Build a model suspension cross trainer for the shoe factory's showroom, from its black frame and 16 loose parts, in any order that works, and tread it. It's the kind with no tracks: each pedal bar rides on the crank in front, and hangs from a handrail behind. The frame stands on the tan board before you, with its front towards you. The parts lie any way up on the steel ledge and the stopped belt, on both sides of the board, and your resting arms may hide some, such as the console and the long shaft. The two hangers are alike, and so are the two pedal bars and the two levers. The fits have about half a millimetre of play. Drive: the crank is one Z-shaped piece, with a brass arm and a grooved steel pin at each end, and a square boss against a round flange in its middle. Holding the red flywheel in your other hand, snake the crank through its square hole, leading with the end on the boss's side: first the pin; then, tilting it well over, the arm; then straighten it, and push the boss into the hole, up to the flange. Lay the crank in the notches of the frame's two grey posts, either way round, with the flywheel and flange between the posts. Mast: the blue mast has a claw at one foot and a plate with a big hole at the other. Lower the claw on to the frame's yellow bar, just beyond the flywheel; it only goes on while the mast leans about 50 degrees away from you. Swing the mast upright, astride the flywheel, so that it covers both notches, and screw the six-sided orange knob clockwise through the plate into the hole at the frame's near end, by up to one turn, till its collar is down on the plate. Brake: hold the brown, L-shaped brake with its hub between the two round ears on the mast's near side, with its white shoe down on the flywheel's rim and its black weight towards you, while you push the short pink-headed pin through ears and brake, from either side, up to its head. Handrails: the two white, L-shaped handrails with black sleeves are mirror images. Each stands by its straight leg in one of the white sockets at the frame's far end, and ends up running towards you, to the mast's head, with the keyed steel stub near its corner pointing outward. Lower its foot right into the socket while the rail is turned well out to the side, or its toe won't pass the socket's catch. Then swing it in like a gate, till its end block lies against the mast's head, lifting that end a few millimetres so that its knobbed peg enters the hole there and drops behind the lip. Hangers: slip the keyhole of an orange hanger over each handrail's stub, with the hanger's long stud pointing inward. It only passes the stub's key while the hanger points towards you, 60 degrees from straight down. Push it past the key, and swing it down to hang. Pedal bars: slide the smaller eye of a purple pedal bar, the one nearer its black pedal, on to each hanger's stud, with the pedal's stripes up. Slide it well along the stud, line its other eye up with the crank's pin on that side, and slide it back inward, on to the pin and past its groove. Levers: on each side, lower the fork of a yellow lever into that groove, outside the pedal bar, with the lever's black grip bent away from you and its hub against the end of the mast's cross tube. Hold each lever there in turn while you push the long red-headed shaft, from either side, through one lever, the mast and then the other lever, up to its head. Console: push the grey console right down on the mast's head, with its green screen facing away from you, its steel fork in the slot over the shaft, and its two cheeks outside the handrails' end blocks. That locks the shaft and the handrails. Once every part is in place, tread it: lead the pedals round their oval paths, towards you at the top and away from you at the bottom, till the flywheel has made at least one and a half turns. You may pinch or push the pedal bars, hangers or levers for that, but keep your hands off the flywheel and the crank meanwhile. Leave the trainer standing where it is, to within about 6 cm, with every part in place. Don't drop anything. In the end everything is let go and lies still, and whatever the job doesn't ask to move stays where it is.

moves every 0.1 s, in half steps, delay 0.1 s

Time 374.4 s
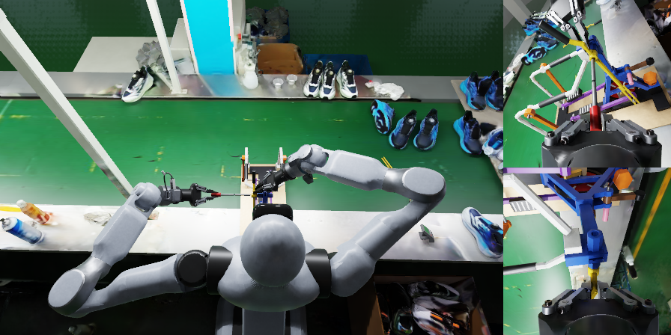C557 R493761387430571493495485401010e620678347 L460762388575558533501549413017e367714278

L512500498
L512500497
L512500498
L514500498
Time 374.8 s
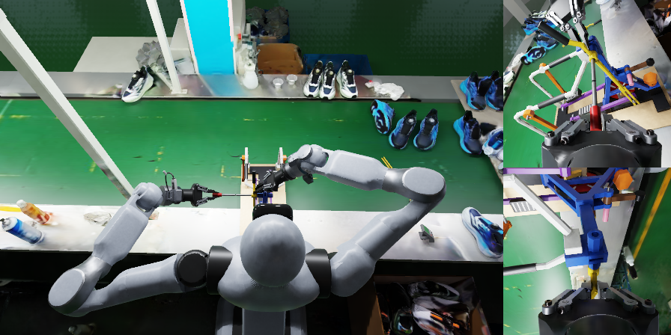C557 R493761387430571493495485401010e620678347 L462762388574558533501549413017e367714279

L516498498
L518498500
L520500499
L520500499
